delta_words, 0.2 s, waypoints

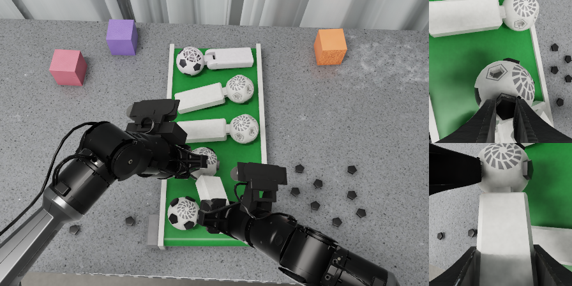R 1 687 200, -50 73 47, 85 52 11, 44. L -51 677 279, 46 84 28, 88 -42 -20, 18. Camera 850, -1 91 42, 100 1 0

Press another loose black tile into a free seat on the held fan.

R tipaway 0 close 44 L right 1 down 2 tipaway 0 close 5
